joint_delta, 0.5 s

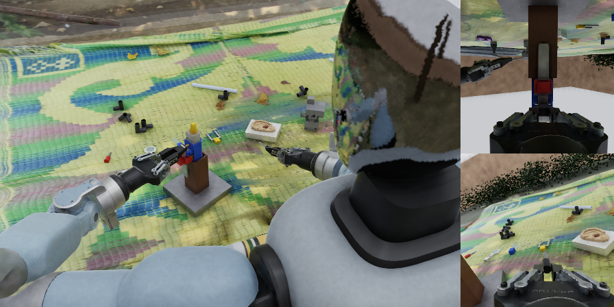R joints 13 32 -80 111 96 25 29, 580 -124 100, 87 36 -33, 25 -90 -35, 12. L joints -7 -28 65 -82 99 30 -41, 565 128 181, 44 -90 1, 90 44 1, 16. Camera -243 272 883, 71 -24 -66, -32 -95 0

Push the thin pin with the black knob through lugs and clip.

R453518550540508520504488 L500500500500500500500484
